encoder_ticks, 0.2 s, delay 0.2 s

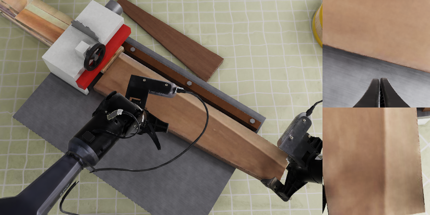R joints -8 75 -46 26 55 -72, 259 -251 126, 25 34 -91, 79 -61 -1, 97. L joints -38 105 -89 6 62 -24, 354 61 142, 26 -10 -96, -27 -96 2, 0. Camera 88 11 934, 36 0 -93, 0 -100 0
1956,2902,1521,2338,2678,1231,97,1615,3240,1037,2117,2752,1779,0

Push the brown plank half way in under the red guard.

1916,2879,1536,2305,2728,1178,98,1600,3263,1069,2121,2710,1755,0
